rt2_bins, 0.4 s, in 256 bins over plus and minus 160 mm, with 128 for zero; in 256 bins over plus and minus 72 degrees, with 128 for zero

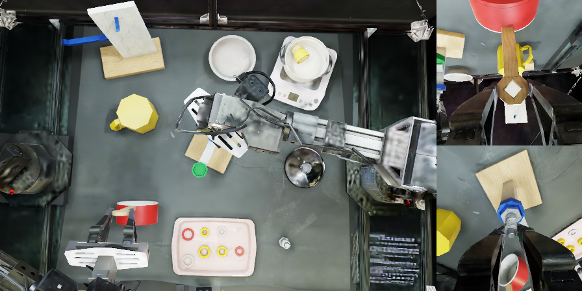R 91 -15 184, 1 2 -100, -71 -71 -1, 14. L -91 182 190, 65 1 -76, -1 100 1, 36. Camera 3 -17 860, 9 -1 -100, 3 -100 1

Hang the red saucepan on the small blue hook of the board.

0 127 127 123 128 128 128 255 128 128 128 128 128 128 255
